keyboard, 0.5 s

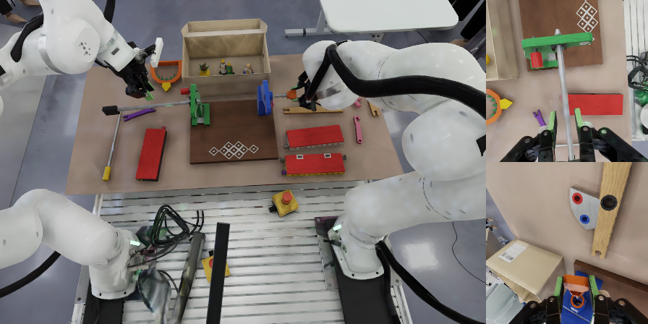R 184 841 673, -46 79 40, 5 47 -88, 39. L -294 704 573, 25 97 1, 6 0 -100, 26. Camera 939, -1 90 43, 100 1 0

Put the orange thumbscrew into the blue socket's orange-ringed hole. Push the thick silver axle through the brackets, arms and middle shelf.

R> x39 L> a54 r6 s3 l8 z5
